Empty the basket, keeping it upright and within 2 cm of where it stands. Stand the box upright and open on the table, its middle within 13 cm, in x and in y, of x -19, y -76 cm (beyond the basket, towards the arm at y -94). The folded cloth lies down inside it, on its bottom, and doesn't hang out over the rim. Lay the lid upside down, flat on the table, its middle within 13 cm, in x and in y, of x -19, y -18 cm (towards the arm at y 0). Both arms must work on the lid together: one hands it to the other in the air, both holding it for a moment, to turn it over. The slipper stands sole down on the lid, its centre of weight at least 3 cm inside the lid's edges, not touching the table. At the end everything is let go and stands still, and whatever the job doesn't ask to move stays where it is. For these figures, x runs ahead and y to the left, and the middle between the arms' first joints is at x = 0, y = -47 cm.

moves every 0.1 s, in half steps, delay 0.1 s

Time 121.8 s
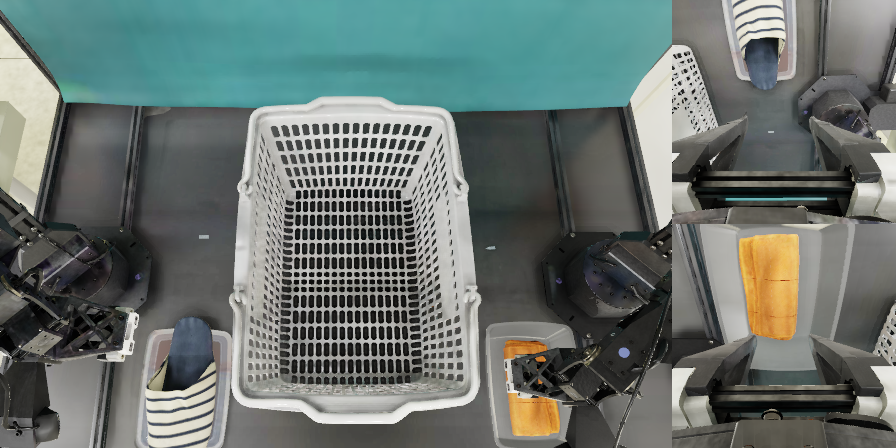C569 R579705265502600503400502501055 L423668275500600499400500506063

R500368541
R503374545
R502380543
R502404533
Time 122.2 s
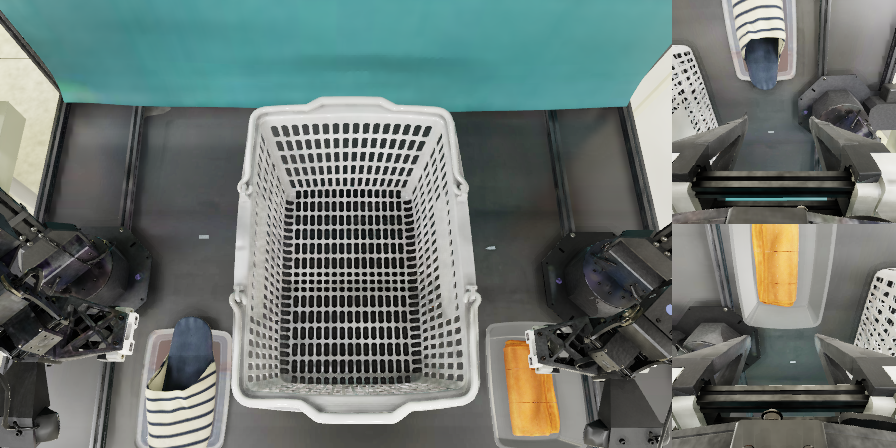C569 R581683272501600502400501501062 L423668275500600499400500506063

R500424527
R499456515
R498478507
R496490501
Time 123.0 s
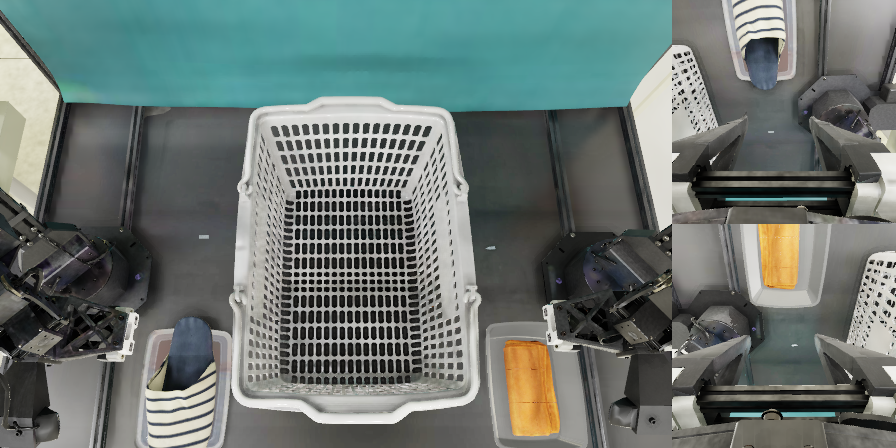C569 R581672276501600502400501501062 L423668275500600499400500506063

R496494499
R496494499
R496494499
R494492499
R496494499
R496496501
R496496501
R496496501
R496496501
R496496499
R496496499
hold
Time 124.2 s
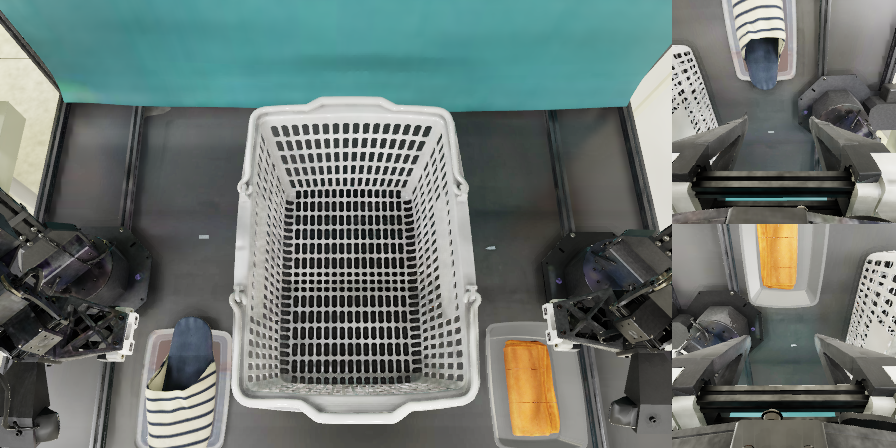C569 R581671276501600501400500502062 L423668275500600499400500506063

hold
hold
hold
hold
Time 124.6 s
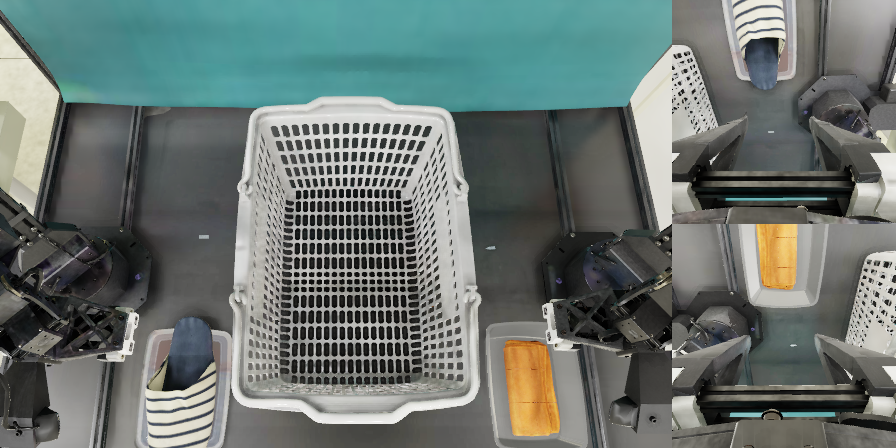C569 R581671276500600501400500502062 L423668275500600499400500506063

hold
hold
hold
hold
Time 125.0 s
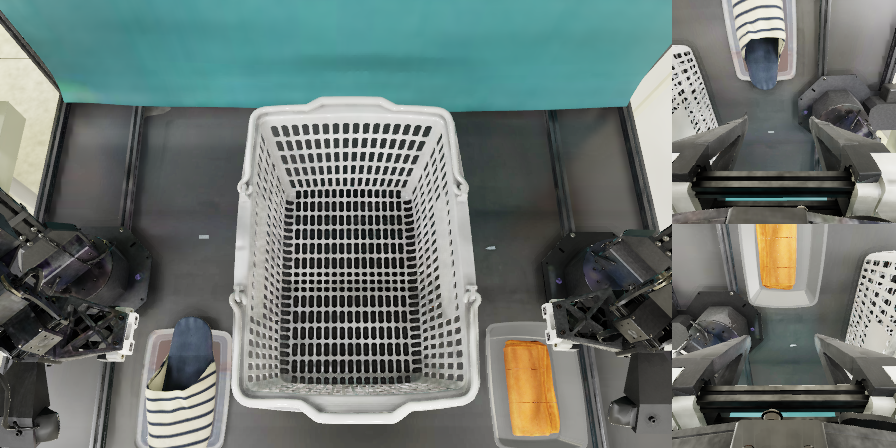C569 R581671276500600501400500502062 L423668275500600499400500506063

hold
hold
hold
hold
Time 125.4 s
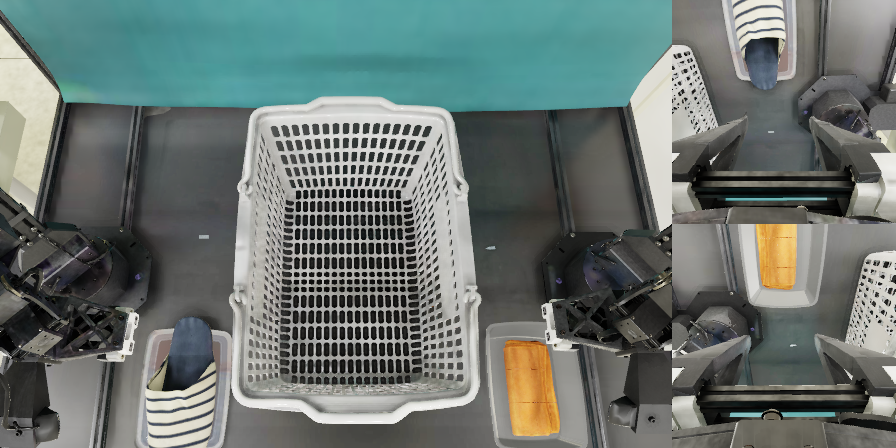C569 R581671276500600501400500502062 L423668275500600499400500506063

done
